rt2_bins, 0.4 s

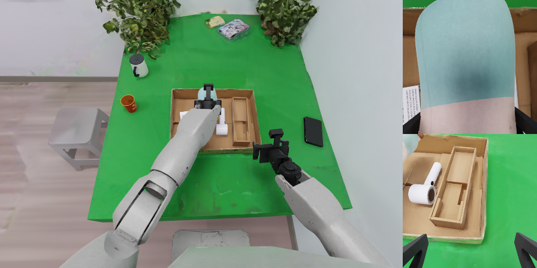R 497 -203 197, 81 8 -58, 10 -99 0, 89. L 706 29 150, 59 -2 -81, -3 -100 0, 76. Base. Head 0 63. Camera 161 60 946, 45 0 -89, 0 -100 0

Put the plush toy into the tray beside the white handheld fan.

0 128 128 128 128 128 128 0 137 133 80 128 132 130 67 128 128 128 128 128
